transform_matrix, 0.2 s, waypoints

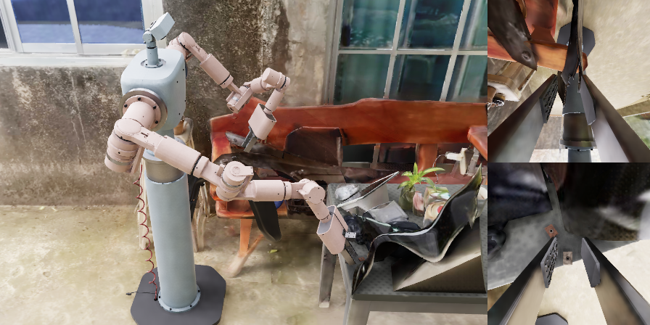R 747 -345 29, 56 -12 -82, -20 -98 1, 31. L 320 173 132, -47 -18 -87, 36 -93 0, 30. Camera 504 -1619 1283, -9 82 -56, 99 11 0
right matrix: 0.805 -0.197 0.560 0.747 -0.158 -0.980 -0.117 -0.345 0.572 0.005 -0.820 0.029; gripper: 0.031
left matrix: 0.810 0.356 -0.466 0.320 0.307 -0.935 -0.180 0.173 -0.499 0.003 -0.867 0.132; gripper: 0.030

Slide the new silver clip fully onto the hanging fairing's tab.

right matrix: 0.801 -0.203 0.563 0.748 -0.168 -0.979 -0.114 -0.345 0.575 -0.003 -0.818 0.026; gripper: 0.032
left matrix: 0.811 0.355 -0.465 0.318 0.303 -0.935 -0.185 0.171 -0.501 0.009 -0.866 0.130
